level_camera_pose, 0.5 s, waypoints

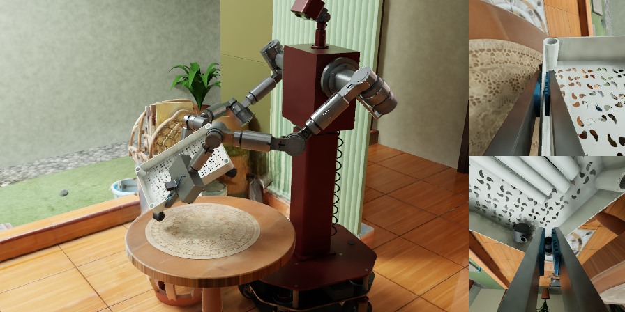R -238 857 1928, -18 97 -16, 69 1 -73, 8. L -225 739 1561, -54 82 21, -39 -46 80, 4. Camera 847, 0 34 94, 100 0 0
R440714732482597484569501427008 L444685640446582521461454580004

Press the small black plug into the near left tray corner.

R440714732482597484569501427000 L437686628427567513453437562000
